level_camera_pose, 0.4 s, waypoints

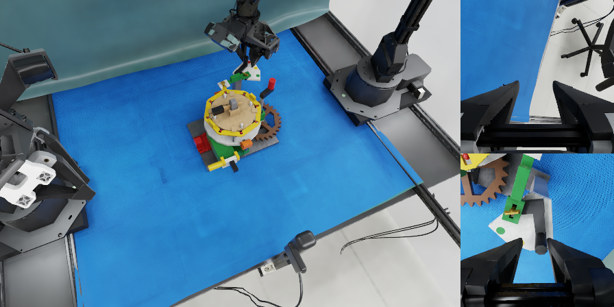R 61 515 558, 2 100 0, -74 1 67, 28. L -198 348 128, 57 81 -13, 58 -50 -64, 37. Camera 646, 2 89 46, 100 -2 0
R515629389502600500426501567028 L451587282557581487558450436037

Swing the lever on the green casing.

R516627386500600500449500586027 L451587282557581487558450436038
